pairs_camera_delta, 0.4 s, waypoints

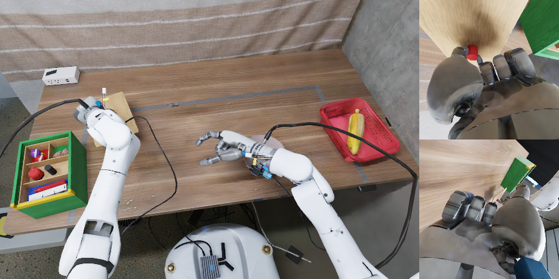R -22 48 772, -83 49 25, 16 66 -73, 69, tips -59 -123 235, -55 -205 235, -20 -142 134, 1 -143 131, 21 -149 124. L -374 -93 940, 8 30 95, -95 -27 16, 24, tips -64 149 218, -64 182 219, -32 149 122, -11 150 120, 9 156 113. Camera 850, 0 -54 -84

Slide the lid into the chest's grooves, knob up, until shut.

R: position x=+0 y=+0 z=+0 grip=+3 thumb thumb_x=+0 thumb_y=+0 thumb_z=+0 index index_x=+0 index_y=+1 index_z=+0 ring ring_x=+0 ring_y=+0 ring_z=+0 | L: position x=-3 y=+9 z=-81 rotation rx=+0.2 ry=-0.1 rz=+0.3 grip=-24 little little_x=+0 little_y=+0 little_z=+0
